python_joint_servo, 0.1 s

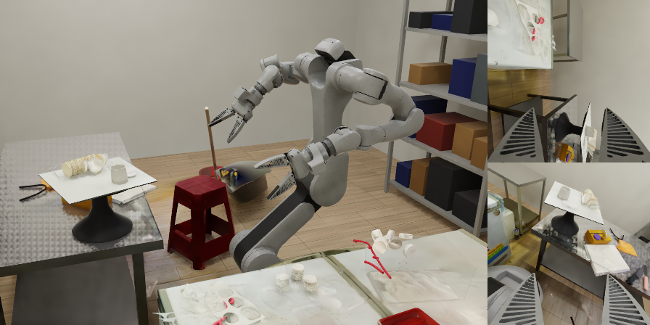R joints -139 -61 64 -167 115 -63 -56, 358 -264 303, 74 2 -68, 34 -88 34, 118. L joints 153 -17 -12 -163 -97 20 26, 365 253 273, 93 -2 -37, 37 0 93, 119. Camera 956 1687 911, -32 -88 -34, -94 34 0
right.servo_j([-2.426, -1.067, 1.117, -2.919, 2.008, -1.106, -0.982])
right.gripper.move(0.118)
left.servo_j([2.669, -0.289, -0.212, -2.846, -1.696, 0.351, 0.451])
left.gripper.move(0.119)

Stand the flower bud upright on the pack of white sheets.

right.servo_j([-2.423, -1.070, 1.115, -2.915, 2.007, -1.103, -0.981])
